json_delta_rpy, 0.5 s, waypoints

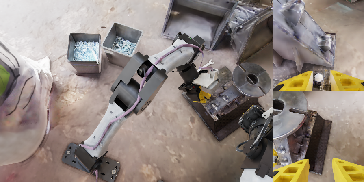R 280 -254 235, 64 -26 -72, -38 -93 0, 29. L 349 -128 90, -37 -78 -50, -91 42 2, 21. Camera 17 30 785, 35 11 -93, 37 -93 3

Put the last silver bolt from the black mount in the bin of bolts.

{"right": {"position": {"x": 0.2, "y": 0.0, "z": 0.9}, "rotation": {"roll": 0.0, "pitch": -0.1, "yaw": -0.1}, "grip": 0.32}, "left": {"position": {"x": 0.9, "y": -3.2, "z": -7.5}, "rotation": {"roll": -0.3, "pitch": -0.9, "yaw": 0.0}, "grip": 0.23}}
